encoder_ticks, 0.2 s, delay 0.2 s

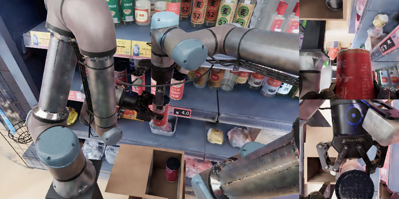R joints 121 -108 122 -105 -90 127, 232 -5 -142, 1 -1 -100, 100 -8 1, 88. L joints 43 -62 157 -247 -132 21, 232 -11 -200, -4 -94 -34, 100 -4 0, 66. Camera -328 -6 373, 74 6 -67, 8 -100 0
3427,823,3441,849,1022,3489,88,2542,1339,3836,-758,545,2283,66

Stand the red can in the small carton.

3424,828,3447,843,1025,3486,48,2542,1340,3836,-758,544,2283,25
